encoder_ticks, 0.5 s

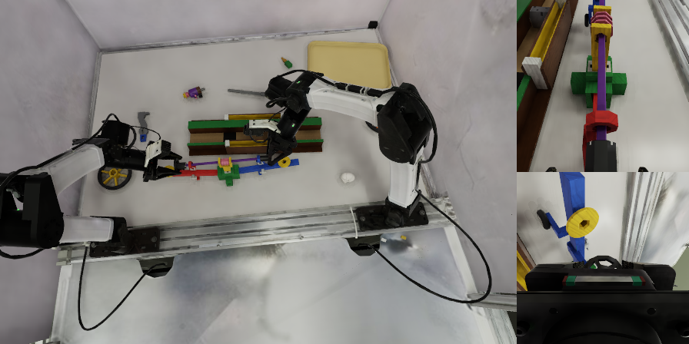R joints 45 115 89 -64 -43 -34, 189 -51 119, -48 49 -73, -82 4 57, 45. L joints -9 81 35 -34 61 76, 194 223 108, -4 -87 -48, -100 2 4, 46. Camera -145 5 885, 36 -2 -93, -9 -100 -2
2557,3362,3063,1325,1559,1661,45,1948,2966,2442,1663,2740,2908,46

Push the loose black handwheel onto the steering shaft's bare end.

2565,3363,3079,1340,1549,1658,1,1939,2966,2456,1662,2753,2915,35
